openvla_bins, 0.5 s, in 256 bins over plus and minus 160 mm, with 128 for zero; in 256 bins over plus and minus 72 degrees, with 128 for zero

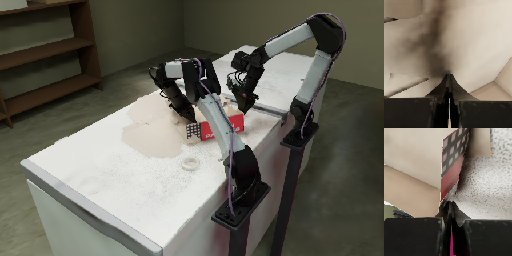R 197 -57 1238, -40 86 30, 79 16 59, 0. L 8 -27 1270, 44 64 63, 78 -62 9, 0. Camera 651, 0 -86 -52

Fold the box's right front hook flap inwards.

127 129 128 128 128 128 2 128 128 128 128 128 128 0
